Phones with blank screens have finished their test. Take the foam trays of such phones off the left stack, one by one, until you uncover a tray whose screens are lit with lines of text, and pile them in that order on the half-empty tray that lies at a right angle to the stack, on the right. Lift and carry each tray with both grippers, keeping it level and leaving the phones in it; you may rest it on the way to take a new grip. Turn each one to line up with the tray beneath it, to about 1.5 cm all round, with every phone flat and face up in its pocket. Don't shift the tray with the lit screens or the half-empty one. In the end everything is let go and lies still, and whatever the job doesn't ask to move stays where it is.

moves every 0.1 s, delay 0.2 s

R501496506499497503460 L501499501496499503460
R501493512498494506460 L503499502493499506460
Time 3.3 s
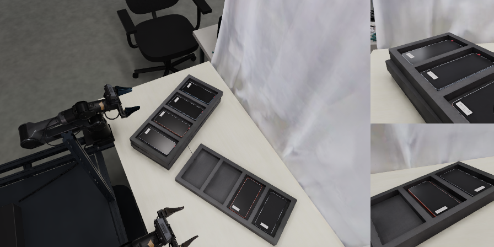C557 R506754309587514547546511412100 L441749443590517541540512409100

R504487524496490510461 L506498504488498510461
R506482531494488511480 L509497506484497512481
R509482538493487511492 L512497508482495512493
R511484541493488511500 L513498509482494512500
R509489533495491509500 L510499507486495509500
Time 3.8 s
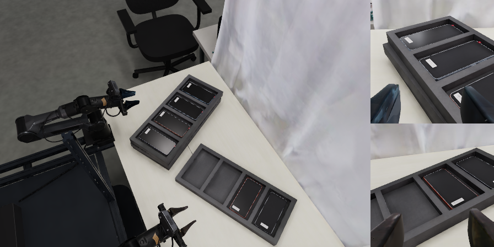C557 R508751320576531557556513418046 L445748445584538539541503409047

R509491534495493507500 L511500506488495509500
R509493537494493507500 L512501507488494509500
R509494538494493506500 L512501508489494509500
R509494540493494505500 L513501508490494509500
R508496542493494505500 L514502508491494510500
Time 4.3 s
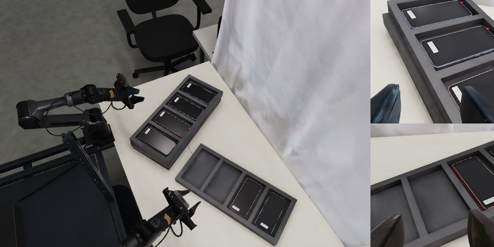C557 R511748335564544563564514425046 L450748448575555538549493413047

R508498543493494505500 L515503508490494510500
R506499544493493505500 L515503509491493510500
R504501545493493504500 L515503509492494509500
R502502545493494504500 L514504508492493509500
R499504545494495504500 L514505508493494509500
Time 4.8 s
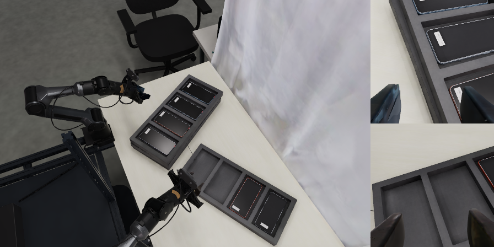C557 R513749350555555563569512429046 L456748452564568536556490418047

R499504544494495503500 L514505508493493509500
R498506544494495502500 L514505508493493508500
R496507544493495501500 L514506508494493508500
R494508544493495501500 L514508508494494509500
R493508543494495501500 L514506507495494508500
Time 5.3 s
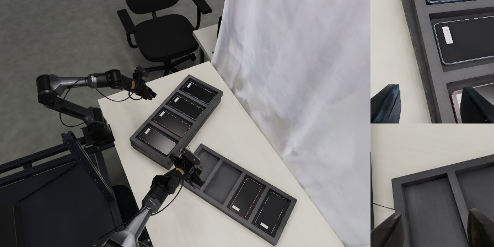C557 R512753370546564561574509434046 L463751456550580533566490425047

R491510542494496501500 L514507507495494508500
R489511542494496501500 L513507507495493508500
R488511541494496500500 L513508507495493508500
R487512539494496500500 L512508507496493509500
R485513539494496499500 L512509507496494509500
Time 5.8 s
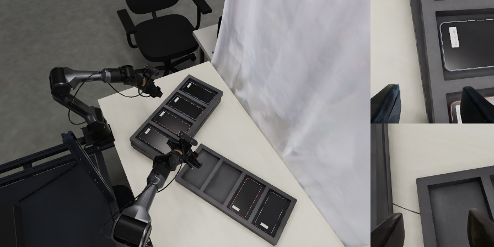C557 R508757386541570558578506438046 L469754459540586531572492431047

R485512536494496499500 L511508506497494508500
R490508526496497499500 L507506504498496506500
R491507520497498499500 L506505503499496505500
R491506518497499499500 L505505503499496504500
R491506517498498499500 L505504503499496504500
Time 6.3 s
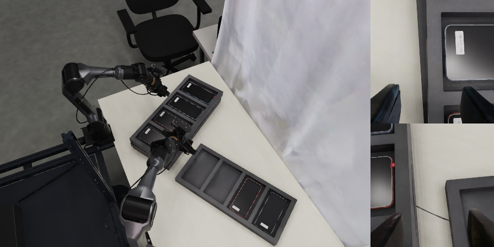C557 R502763399538575555581501441046 L473757461528591530578496437047

R492505515 L504504502499497504500
R494504513498499499500 L504503502499498504500
R495502511 L503502501499498503500
R496502510 L503502501
R496502509499499499500 L502502501500498502500
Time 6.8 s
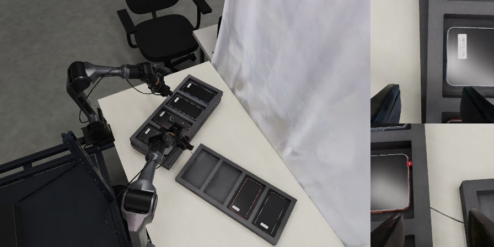C557 R499766404537576553582500442046 L475759462524593529580498440047

R496502509 L502502501500498502500
R496501508 L502502501500498503500
R497500506
R499499504
R501498503
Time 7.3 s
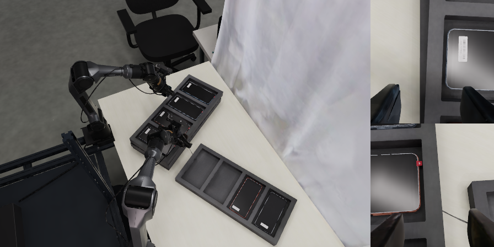C557 R497767406537577553582500443046 L476760463522593529581500442047

R501498503
R501498502
hold
hold
hold
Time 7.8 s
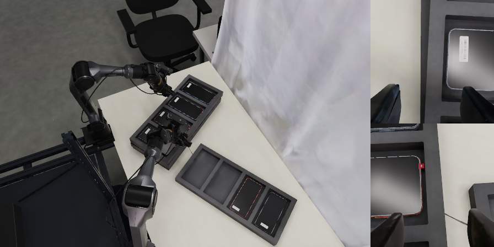C557 R498767407538576553582499443046 L476760463520593530581501442047

hold
R507508510 L504511504
R514516520 L508522507
R520523527 L511531511
R523525530 L512536512
R520519526 L509531511
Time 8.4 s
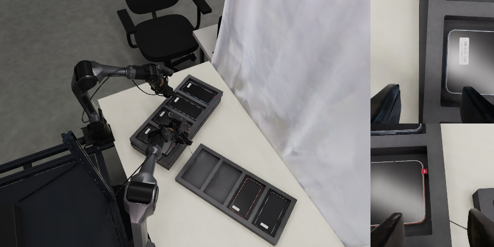C557 R500771412538577552582498443046 L478764464520593530581502441047

R516519523501499500494 L507529510500500498493
R514520521501499500494 L506528510500500498493
R510516516 L504523508
R508511511 L503517506
R505504506502499501460 L501509504500500499460
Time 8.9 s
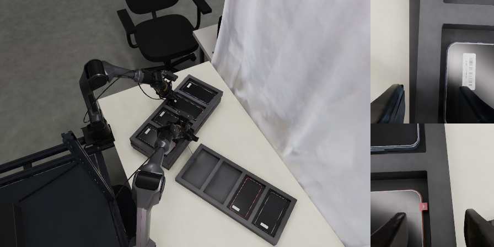C557 R507781421538577551582497443041 L482776467520593530581501441041

R503503503501500501460 L500505503500500499460
R502503502501500501474 L498504502499500500476
R500502502501500501483 L500504500499500499483
R500502502501499501483 L500504500499501499483
R499503502501499501483 L500504500499500499483
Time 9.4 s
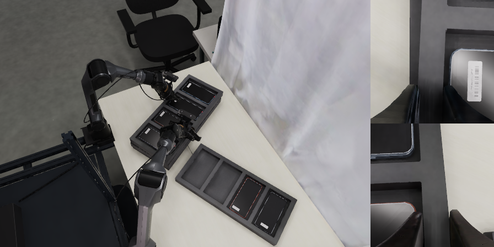C557 R509782421539577551582497443018 L482777469520593530581501442019

R501489504502499500490 L501492501500500498490
R502474506 L503479503501500498490
R500471500503502499490 L505476500501503498490
R499469493503505499490 L509472497501505497490
R496473478503511498490 L518476487501512496490
R494477466503517497490 L525479478501518495490
R493480459502521496490 L530482472500521495490
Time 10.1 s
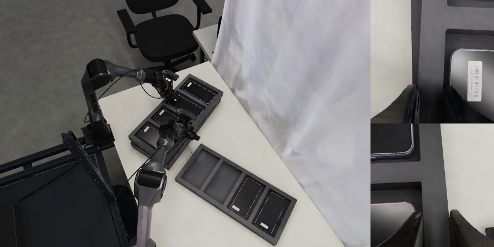C557 R506779418540578548577499437018 L483774467520594529576503435019

R493481458502522496490 L532484470500522495490
R494482458502522495490 L534485467500522495490
R494484458502522495490 L534486465500523495490
R495485463502520495490 L531487467499520495490
R497484469502517495490 L528487470499518495490
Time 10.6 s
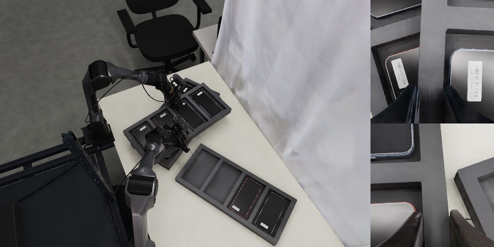C557 R500778402553578534555499416018 L493773456527594521553503415019

R501484478501512495490 L522488477499512495490
R503485484501508495490 L517488483499509495490
R506490491501504495490 L513493489499505495490
R507495494501502495490 L510499492500503495490
R508497496501500495490 L509502494500501495490
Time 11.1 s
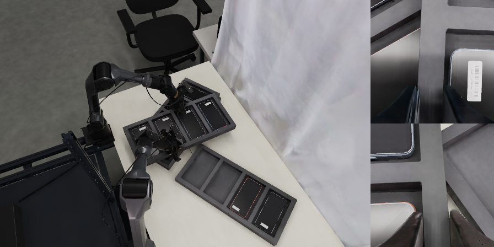C557 R497779396558577526543498410018 L497774450529594516541502409019

R508500498501500496490 L507504496500501495490
R504500498501499497490 L502504496499500496490
R499499497501499498490 L498503495499500497490
R499498497 L498501495
R501497497 L499500495
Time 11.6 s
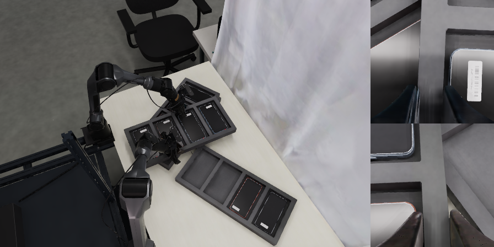C557 R497782395559576525542497409018 L498777449531594515540501408019

R502497496500500499514 L499500495499500499514
R502497496500500499511 L499500495499500499511
R502497496500500499508 L499499495499500499508
R502497496 L498499497
R502497497
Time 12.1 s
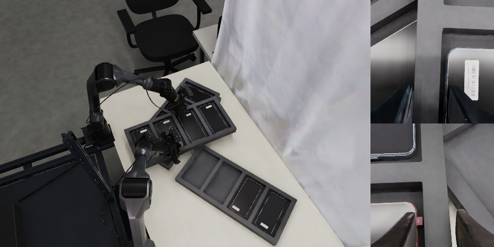C557 R497782395559576526543498410028 L498777448532594515540501408029

R502498498
R501488498 L501488500
R501478498 L501477500
R512475500499501499518 L487475498500500499518
R522477503500501500518 L474476495500500499518
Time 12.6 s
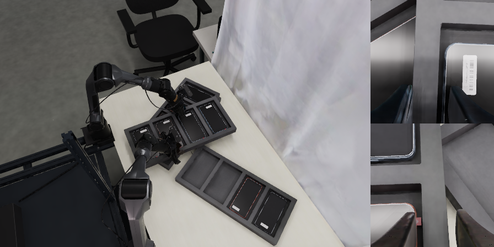C557 R498778394560575527543498410032 L497774447533593514541500409033

R524483503500500500509 L469483494501501500509
R528488505 L463491491501501501500
R528491509 L460495488
R529492513 L458496486501500500500
R521497511 L469497490
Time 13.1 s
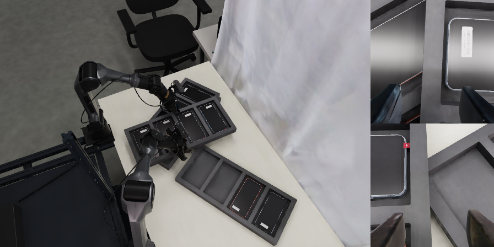C557 R507771395561575526542497409045 L486768444535593514540499408046

R521500513500499500500 L470498490
R523501515 L468499488
R527501518 L462499485502501499500
R521502514 L471500489
R521503515 L471502488
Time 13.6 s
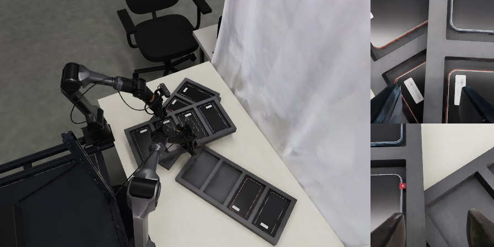C557 R518770399562574526542497409045 L471766438537592515540499409046

R522503517 L468504486502500500500
R524503520501499500500 L463505484
R520503516 L470504488
R517504514 L474505490
R514504514 L478505491502499501500
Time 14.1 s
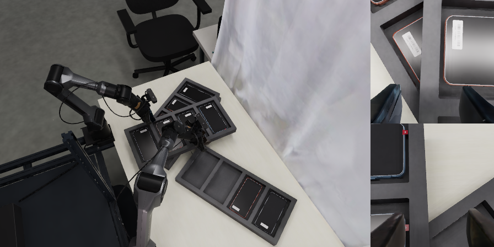C557 R527771405563574526542496409045 L459767431539591515540499408046

R513504514 L479506492
R511504512 L482505495
R509504509 L485504497
R507504507 L488503498502499501500
R506503505 L489503499
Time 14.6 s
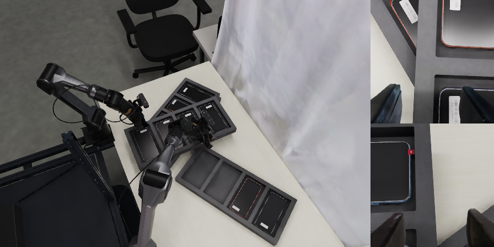C557 R533772409562573527543497410045 L451769426540591516540498408046

R506503505 L490502499
R506503505 L490502499
R506503505 L491502500
R504503504 L493502501
R502503502 L495501503
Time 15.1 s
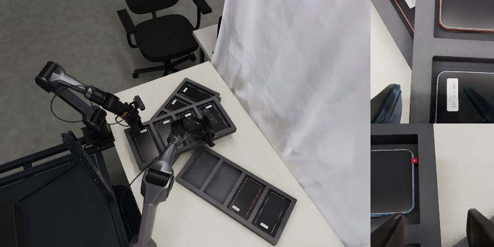C557 R535772411562573527543497410045 L448770424540590516540498408046

R501503501 L496501504
R501502501 L497501504
R500502501 L497501504
R500502501 L498500504
R500502501 L498500504
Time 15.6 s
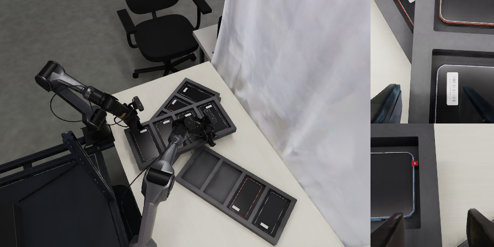C557 R535773411562574527543497410045 L448770423540590516541498409046

L499500502
hold
hold
hold
hold
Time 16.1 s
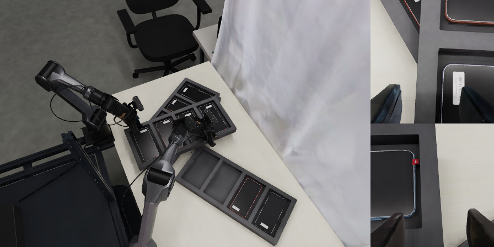C557 R535773412561574527543497410045 L447770424539591518541500409046

R507508505 L505508504500501499500
R514515510 L510515508
R519521511500500500495 L513520508500501499495
R520523510500500500495 L514522505500502499495
R515517509 L511518502
R510511508 L509513501
R505503507502499499460 L506507500499500499460
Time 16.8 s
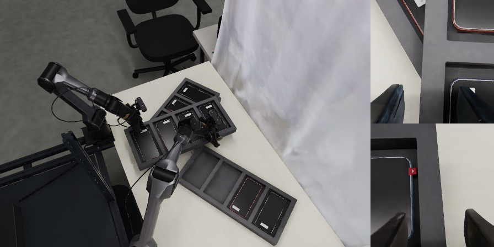C557 R542781414562575525541496409041 L450777427539590518540502408042

R501504504501499500460 L502505500499500499460
R500503503501499500474 L500504500499499500475
R500503502500499500483 L500504500499500500483
R500503502500500500483 L500504499499500500483
R501503502500500500483 L500504499499500500483
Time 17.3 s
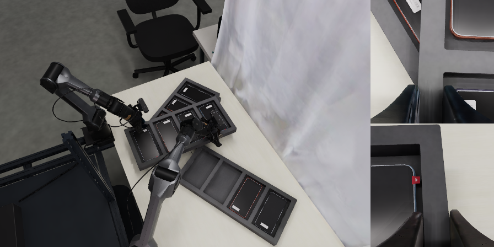C557 R543782416562574526542497409018 L452778427541590518540500408019

R502488502501499499490 L502492500
R504474503502499498490 L504480501500500498490
R507471496501501497490 L507477500500502498490
R510469488501503497490 L512476497500503498490
R517471474502507496490 L521479495500507497490
R523472462502510496490 L528483492500510497490
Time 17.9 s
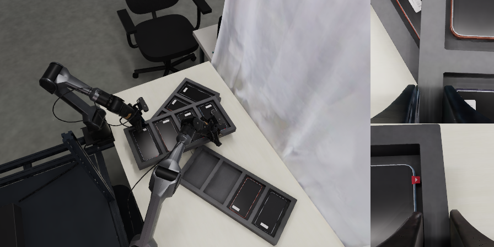C557 R543781416560576526542498409018 L452775427538591518540501408019

R526475455502511495490 L533486491500512496490
R526476454502512495490 L535488490501512496490
R526476454502512494490 L536488490501512496490
R526476454502512494490 L536488490500512496490
R525476454502512494490 L537488490500513496490
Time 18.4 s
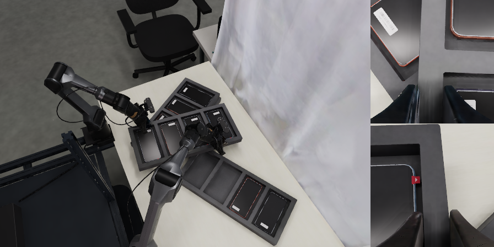C557 R549780400562577517530497405018 L460773424539591512528501404019

R524476454502512494490 L538488489500513496490
R524476454502511494490 L538488489500513495490
R523475454502511494490 L539488488500513495490
R523475454502512494490 L539488488500513495490
R523475455502512493490 L540487488500513495490
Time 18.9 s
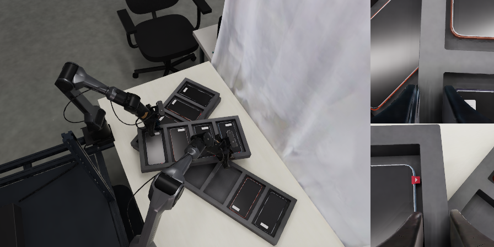C557 R556780381564577505512496401018 L473773419540591504510500401019

R522476455502512493490 L541487488500513495490
R521476454502512493490 L542486487500513495490
R521476454501512494490 L542486486499513496490
R520476454501512494490 L543486485499513496490
R519476454501512494490 L543485485499513496490
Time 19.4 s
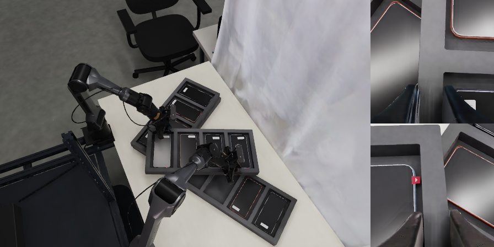C557 R562780365564576495498496400018 L485773415540591498495500400019

R518477454501512493490 L542485484499513496490
R517477455501512493490 L543485484500514495490
R517476454501512493490 L544484483499514495490
R516476455501512493490 L544484482499514496490
R516476455501512493490 L545483481499514496490
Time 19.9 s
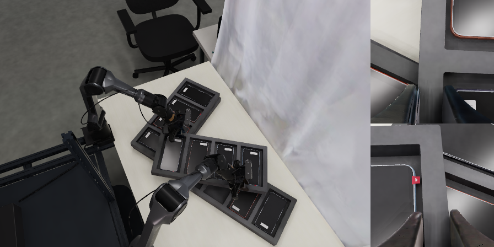C557 R567780346563576483480495402018 L501774409539591490478499402019

R515477455501512493490 L545482481499514496490
R515477456501512494490 L545482480499513496490
R514476456501512494490 L545482480499513496490
R514476457500512494490 L544481479499513496490
R512477458500512494490 L544481479498513496490
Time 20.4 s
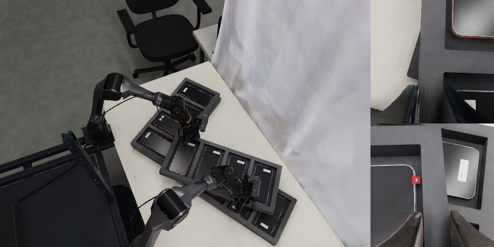C557 R571780329559576472463495407018 L518774403537592483461499408019

R511477459500512493490 L543481479498513496490
R510477459500512493490 L543481478498512496490
R509477472500508493490 L530480484498508496490
R508480480500506494490 L522484488499506496490
R507484483500505494490 L518487489499505497490
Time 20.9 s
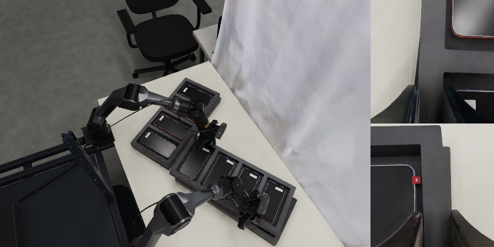C557 R574780313554576462448494415018 L534774395533591476446498416019

R506495487500504494490 L515498491498504496490
R506504491500502494490 L510507495498503496490
R506503496500501494490 L506505497499502496490
R507501498500500494490 L506502498499501496490
R508498499501500493490 L506498498499501495490
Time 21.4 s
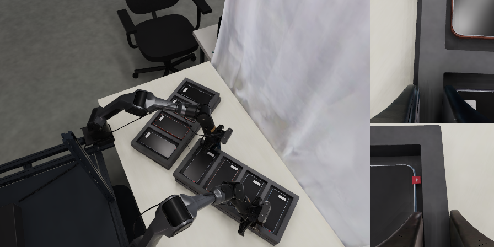C557 R574785309552575460445493417018 L537780393531592474442497418019

R508491498500500493490 L507492498499501495490
R507494498500500494490 L505494498499501496490
R506495498500500495490 L504494498499501496490
R506496498500500495490 L504494498499501496490
R504496499500500496490 L502494499499501497490
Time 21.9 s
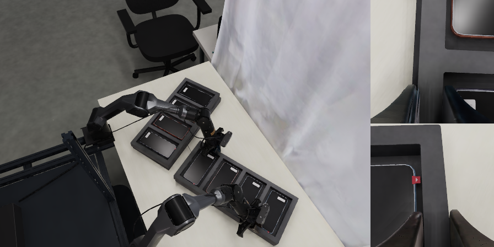C557 R575788309554574460444496417018 L538785393532591475442498418019

R502497500 L500494500
R501498501500500498490 L499496501499501498490
R499499502 L497499501500501499490
R499499502 L497499502
R500498501 L497499502
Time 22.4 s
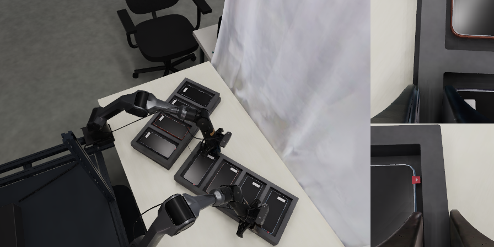C557 R575789309554574461444497417018 L538785393534591475442499418019

R500498500 L497499501
R500498500 L497499501
R500498500 L497498501
R500498500 L497498502
R500498500 L497499501
R500498500 L497499501
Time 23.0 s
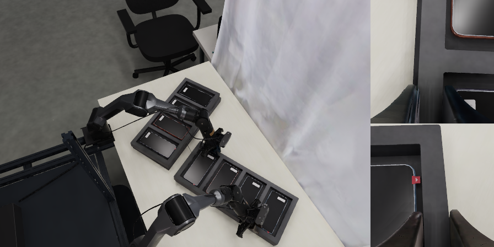C557 R575789309555574461444497417018 L538785393534590475442499418019

R500498500 L497499502
L498499501
L499498501
L499498501
L499498501
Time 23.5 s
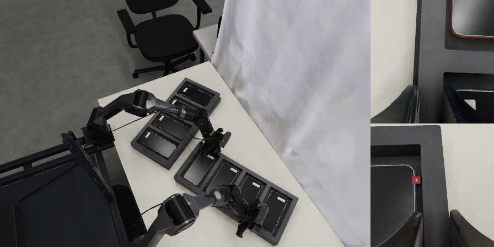C557 R575789309555573460444497417018 L538785393535590475442499418019

L499498501
L499499501
L499499501
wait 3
R501500500 L499500500
R501502500 L499502500
R501502500501500500514 L499502500500500501514
R500502500501500500511 L499502500500500501511
R500502500500499500508 L499502500500500501508
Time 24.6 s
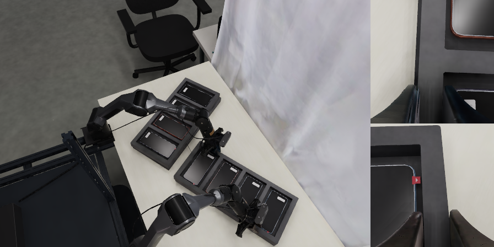C557 R574789309555573460444497417019 L537785393534590475442499419020

R500502501 L503502497
R499503501499498502500 L506502496499498497500
R499504501499498502500 L506501497499497497500
R499493501 L506490498499498498500
R499482501 L505479498
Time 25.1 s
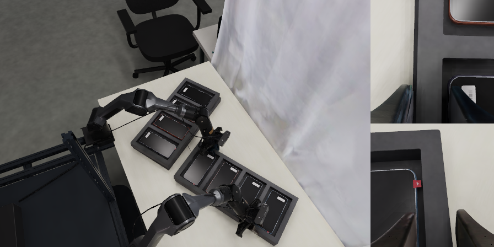C557 R575788309556573460443499418028 L536785395532591475441498420028

R491479513500494502518 L496476506499494499518
R483480524500490503518 L488477515500489499518
R481488526500489503509 L486483517500488499509
R477495530499487504500 L487486520500486498500
R474499531498486505500 L487487524500485498500
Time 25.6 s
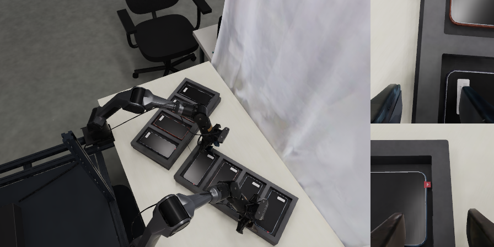C557 R572780316560573466452499412045 L532779397533592478448498415046

R473499534498485505500 L485487527500483498500
R472499537499484505500 L485487529500483498500
R472500537499483505500 L484488529500482497500
R472501536499483505500 L484489528500483497500
R472502537499483505500 L484490528500483497500
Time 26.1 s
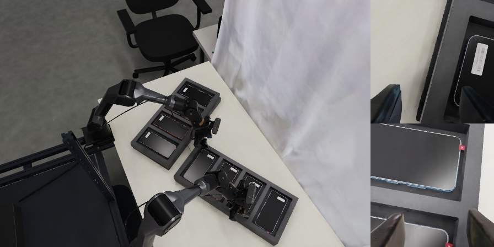C557 R563777328562575476469495405045 L525776406536592485466498406046

R472502539499483505500 L484491528500483497500
R473502538500483504500 L484492528500483498500
R472503538500483504500 L484492528500483498500
R472503538500483504500 L483493529500482498500
R472503538499483504500 L483493528500483497500
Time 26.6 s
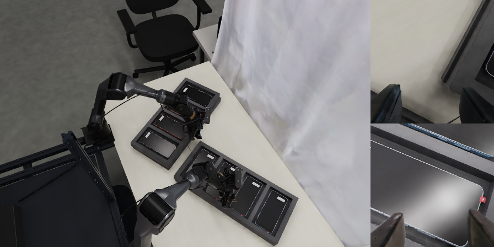C557 R553776343563577489490493401045 L517774416538592494488499401046

R472503538499483504500 L483494528500483497500
R472502540500482504500 L483494528500483497500
R474501540501483504500 L483494527500483497500
R474501541501483504500 L483495528500483498500
R474502542501482504500 L482496528500483498500
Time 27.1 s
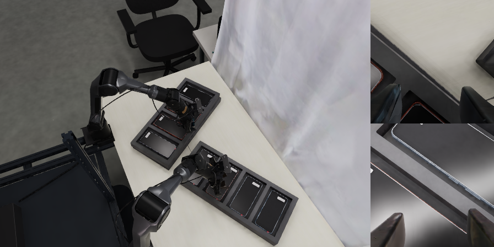C557 R541776358560580502515492402045 L508773427538592504513499401046

R474503541500483504500 L483496528500483498500
R473505542500482504500 L482497528500483498500
R472506542499482504500 L482497528501483497500
R473506541500483504500 L482497527501484497500
R473506541500483504500 L482498527501484498500
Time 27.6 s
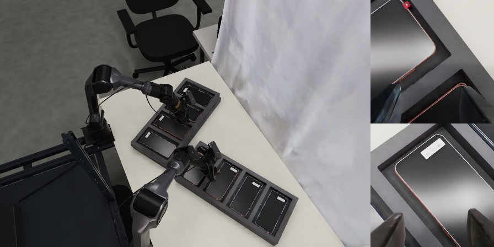C557 R531776374555582515537492408045 L499773438535593514536500407046

R472506542500482504500 L482498527500483498500
R472506541500482504500 L482499527500484498500
R472507541500482504500 L481500527500484498500
R471507542500482504500 L480501528501483498500
R472507541500483504500 L481500527501484498500
